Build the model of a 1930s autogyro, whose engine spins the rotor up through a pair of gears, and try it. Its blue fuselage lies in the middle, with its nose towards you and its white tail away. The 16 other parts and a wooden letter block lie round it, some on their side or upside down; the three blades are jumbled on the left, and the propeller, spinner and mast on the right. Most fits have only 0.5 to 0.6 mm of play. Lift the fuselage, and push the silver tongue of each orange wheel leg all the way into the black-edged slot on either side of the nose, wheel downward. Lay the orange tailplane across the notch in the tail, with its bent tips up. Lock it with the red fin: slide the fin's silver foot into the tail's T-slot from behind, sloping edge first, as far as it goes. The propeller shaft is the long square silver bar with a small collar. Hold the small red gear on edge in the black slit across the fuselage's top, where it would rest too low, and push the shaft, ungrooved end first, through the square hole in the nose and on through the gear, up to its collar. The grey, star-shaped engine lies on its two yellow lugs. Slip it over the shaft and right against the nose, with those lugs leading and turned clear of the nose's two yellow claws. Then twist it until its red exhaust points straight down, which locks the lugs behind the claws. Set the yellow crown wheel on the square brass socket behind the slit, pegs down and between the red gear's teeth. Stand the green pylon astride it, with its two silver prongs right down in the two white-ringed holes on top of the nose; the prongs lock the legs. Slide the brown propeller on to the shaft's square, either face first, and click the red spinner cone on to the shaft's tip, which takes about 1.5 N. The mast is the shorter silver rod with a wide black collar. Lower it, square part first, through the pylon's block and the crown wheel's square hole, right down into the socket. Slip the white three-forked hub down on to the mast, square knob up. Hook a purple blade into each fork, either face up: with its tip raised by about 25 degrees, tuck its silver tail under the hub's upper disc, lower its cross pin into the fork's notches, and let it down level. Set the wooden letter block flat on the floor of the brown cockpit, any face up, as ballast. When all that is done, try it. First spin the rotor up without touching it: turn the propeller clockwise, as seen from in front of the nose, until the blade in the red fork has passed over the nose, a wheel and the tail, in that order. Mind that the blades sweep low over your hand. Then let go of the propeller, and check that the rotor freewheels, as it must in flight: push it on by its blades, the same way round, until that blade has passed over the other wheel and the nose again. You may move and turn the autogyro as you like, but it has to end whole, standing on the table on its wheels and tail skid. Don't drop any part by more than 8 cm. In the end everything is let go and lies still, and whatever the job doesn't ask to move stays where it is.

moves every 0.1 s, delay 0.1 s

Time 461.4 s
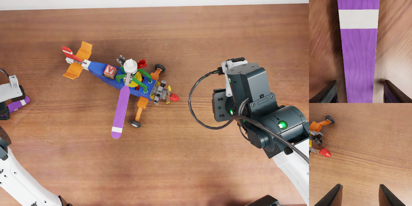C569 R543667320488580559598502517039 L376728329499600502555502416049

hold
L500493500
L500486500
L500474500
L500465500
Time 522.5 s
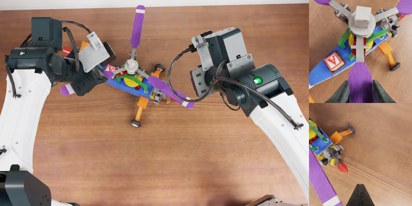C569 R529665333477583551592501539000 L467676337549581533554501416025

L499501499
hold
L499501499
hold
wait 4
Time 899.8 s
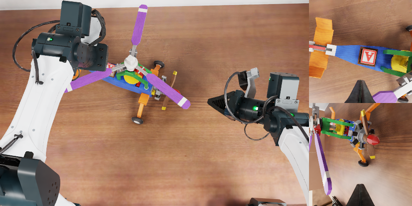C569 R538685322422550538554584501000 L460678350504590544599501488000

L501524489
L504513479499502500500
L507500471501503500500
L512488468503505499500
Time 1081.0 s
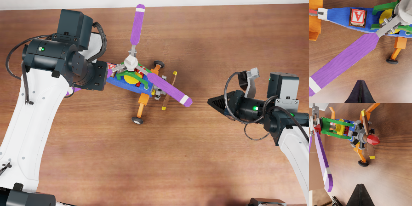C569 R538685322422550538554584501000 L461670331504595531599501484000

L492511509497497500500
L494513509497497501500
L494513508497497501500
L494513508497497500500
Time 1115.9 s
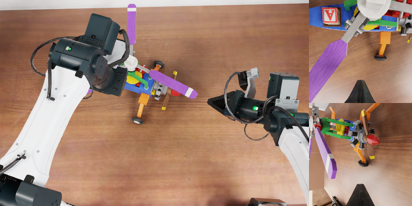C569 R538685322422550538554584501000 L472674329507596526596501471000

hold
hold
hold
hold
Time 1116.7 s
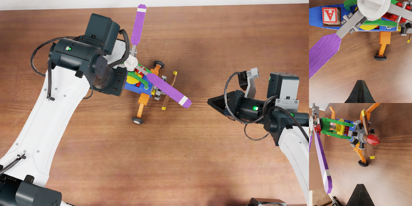C569 R538685322422550538554584501000 L472674329507596526596501471000

L479486529501492500500
L478505530499492500500
L481518523496493501500
L485517519496495501500
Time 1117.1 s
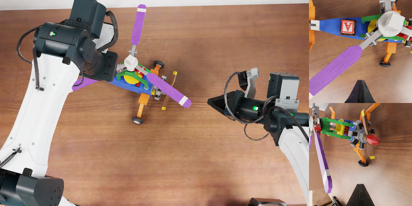C569 R538685322422550538554584501000 L467667335505596529598501479000

L488515516497496500500
L490515513498497500500
L492516512498497500500
L493517511498498500500
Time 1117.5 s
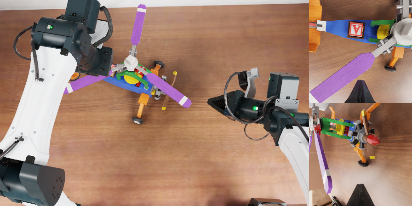C569 R538685322422550538554584501000 L464669339504596528598501482000

L492520510497498501500
L492522509496498501500
L492524507495498501500
L493523505495498501500
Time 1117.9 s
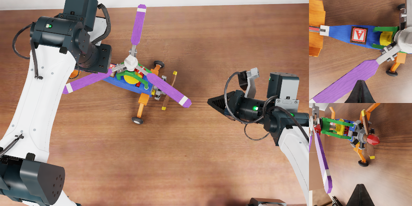C569 R538685322422550538554584501000 L463670342504595530599501484000

L493521503495498501500
L494520502495499501500
L494520502495499501500
L495520502495499501500
L495520501495499501500
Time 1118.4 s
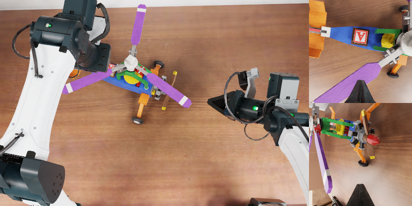C569 R538685322422550538554584501000 L462671342504595530599501485000

L496517501495499501500
L498510501
L499503500
hold
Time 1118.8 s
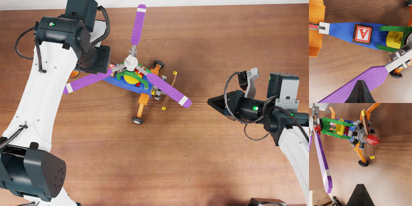C569 R538685322422550538554584501000 L461675343503596526599501486000

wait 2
L488490504500497500500
L476480509500493500500
L474493513502493500500
L481511514504494499500
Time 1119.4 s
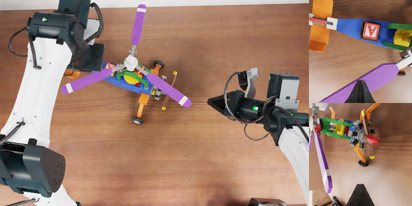C569 R538685322422550538554584501000 L456674343501597524600501491000

L492525507502498500500
L497529498
L502519492
L503513486
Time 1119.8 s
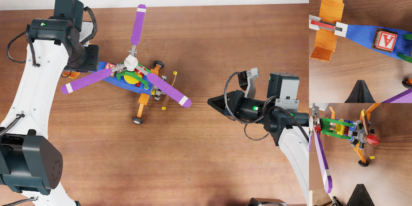C569 R538685322422550538554584501000 L453686346500597524600501494000

L506500477503503499500
L510489472504504499500
L515485469504506499500
L521486469505508499500
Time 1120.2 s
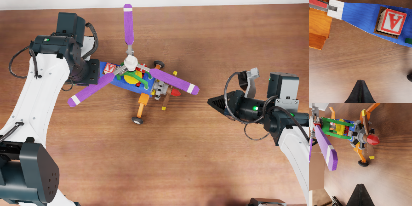C569 R538685322422550538554584501000 L453689337500597523600502493000

L526489470504510499500
L528490471503511499500
L525490478503510499500
L521491483503508499500
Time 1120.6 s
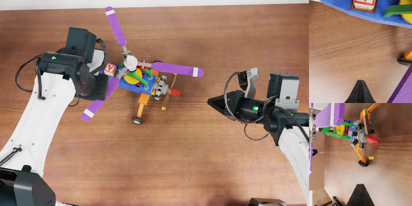C569 R538685322422550538554584501000 L461688328502597523599501484000

L518492487503507499500
L519492488503507499500
L519491489503508499500
L519491490503508499500
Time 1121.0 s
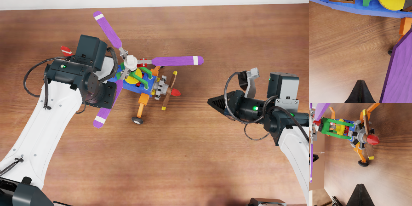C569 R538685322422550538554584501000 L465688324504597523598501478000

L516482491503506499500
L514473492503506499500
L510461495504504498500
L509448503507503497500
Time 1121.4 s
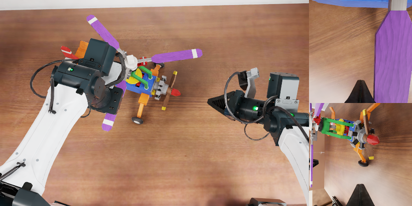C569 R538685322422550538554584501000 L468686320504598520596501473000

L507457504507502497500
L507471504506502498500
L506483501504502498500
L506485501504502498500
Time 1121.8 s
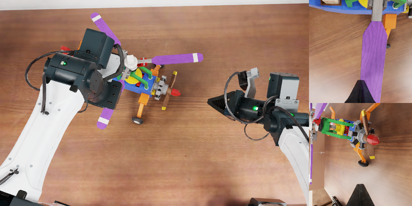C569 R538685322422550538554584501000 L469678321505597522596501472000

L506486501504502498500
L506486501504502498500
L505488501503502498500
L503491500503501499500
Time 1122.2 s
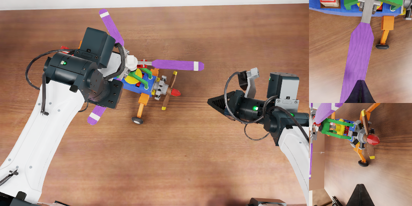C569 R538685322422550538554584501000 L470676322506597524596501471000

L502494499
L501496499
hold
hold
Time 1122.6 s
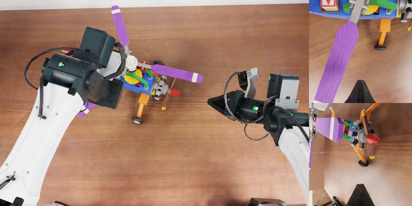C569 R538685322422550538554584501000 L470674321507596526596501471000

hold
hold
hold
hold
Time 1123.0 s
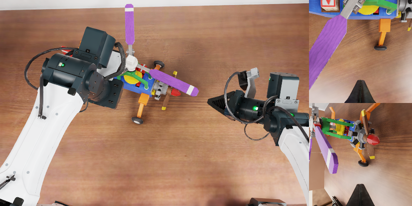C569 R538685322422550538554584501000 L470674321507596526596501471000

hold
hold
hold
hold
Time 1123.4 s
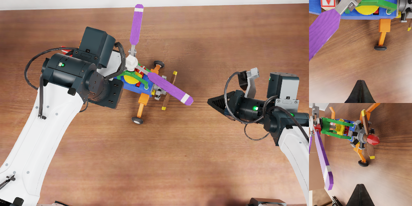C569 R538685322422550538554584501000 L470674321507596526596501471000

hold
hold
hold
L488490514500496500500
L477479529500491500500
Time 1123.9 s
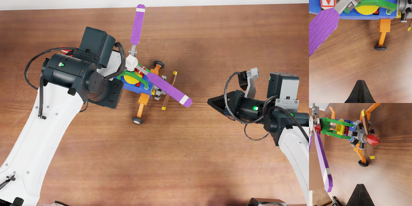C569 R538685322422550538554584501000 L470674321507596526596501471000

L470486539500488500500
L470502537499489500500
L474512528497491501500
L480512521497494500500
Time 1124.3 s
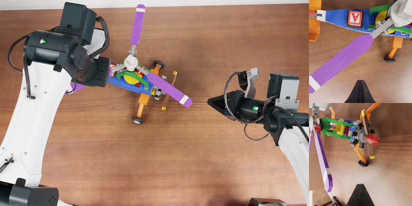C569 R538685322422550538554584501000 L461668333503596528599501484000

L484512517498495500500
L487514514498496500500
L489515514498497500500
L491515513499497500500
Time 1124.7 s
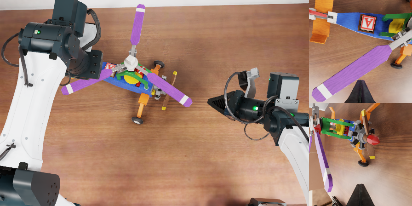C569 R538685322422550538554584501000 L457670337502596527599501489000

L491514512
L492513510498498500500
L491515509497497500500
L491516510498497500500
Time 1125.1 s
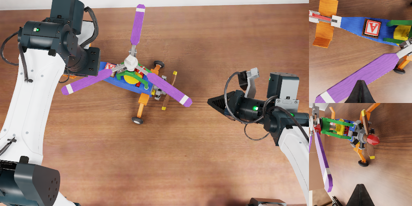C569 R538685322422550538554584501000 L456672339501596528600501490000

L492513509
L493511506
L495511504497499500500
L495512503497499500500
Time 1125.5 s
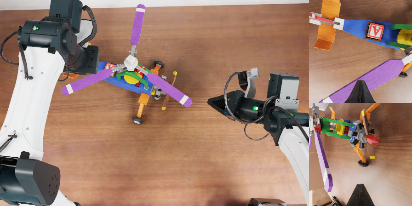C569 R538685322422550538554584501000 L455672341501596529600501492000

L496511503
L496510503
L497509503
L498506502
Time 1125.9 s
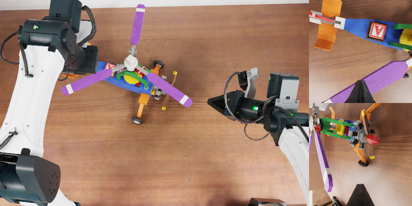C569 R538685322422550538554584501000 L454674342501596527600501493000

L499504500
hold
hold
L501502499
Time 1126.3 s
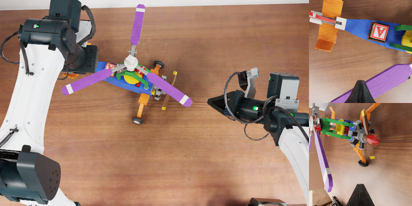C569 R538685322422550538554584501000 L454675342501596527600501493000

L500502499
L500501499
L500502499
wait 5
L498507506
L497514513500498500500
